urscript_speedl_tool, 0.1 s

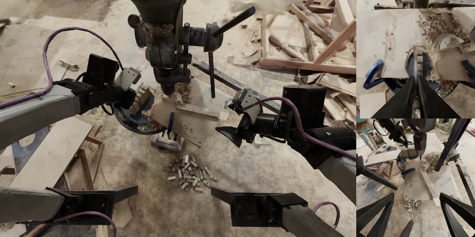R 153 444 166, -70 61 38, 54 9 84, 88. L -172 526 293, 26 85 46, 86 2 -52, 9. Camera 612, 1 94 35, 100 -1 0

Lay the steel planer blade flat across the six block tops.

speedl(in_tool([0.000, 0.000, 0.000, 0.00, 0.00, 0.00]), a=5) # right
rq_move(3) # right
speedl(in_tool([-0.007, 0.000, 0.015, -0.01, -0.05, 0.01]), a=5) # left
rq_move(255) # left
